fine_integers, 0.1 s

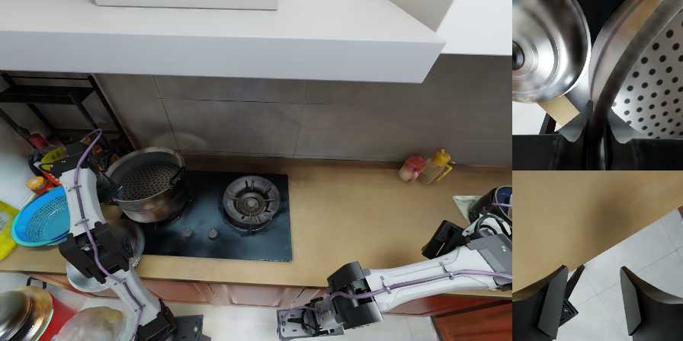R 101 -536 300, 56 -39 -73, -61 -79 -5, 58. L 376 432 203, 26 22 -94, 80 -59 8, 10. Camera -75 -40 873, 65 -4 -76, -6 -100 1
10060,-53615,30041,26001,-9203,10454,5755,37628,43215,20260,-26831,-13813,-5129,964

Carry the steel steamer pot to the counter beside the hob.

10068,-53631,30012,26007,-9212,10463,5668,38308,42318,24406,-26959,-14434,-6556,0
